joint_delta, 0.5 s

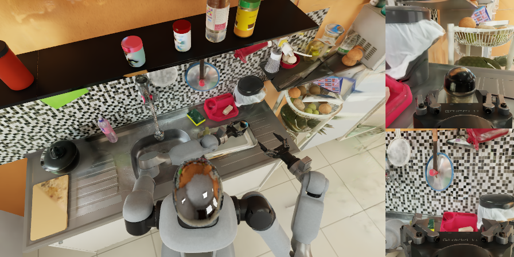R joints -104 57 94 129 49 -36 -52, 360 -365 283, 88 46 -15, 46 -89 1, 94. L joints 14 -85 50 -71 -57 9 -11, 586 -329 60, 55 -79 -25, -82 -57 -1, 66. Camera -177 11 1243, 54 -1 -84, -5 -100 -2

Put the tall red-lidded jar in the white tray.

R538382453539647490655493 L490585466331466562446501
